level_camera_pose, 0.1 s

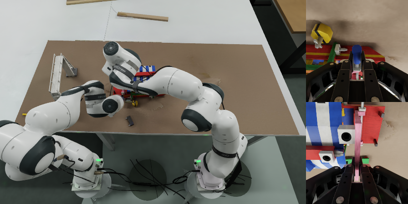R -178 931 689, -2 94 33, -100 1 -9, 9. L -182 1059 561, 2 84 54, -100 6 -5, 16. Camera 1126, 2 89 46, 100 -2 0
R456733422498594533400501491009 L455765390502584554400506495016

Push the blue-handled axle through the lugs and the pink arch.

R456733422498594533400501491000 L455765392502584554400505494000
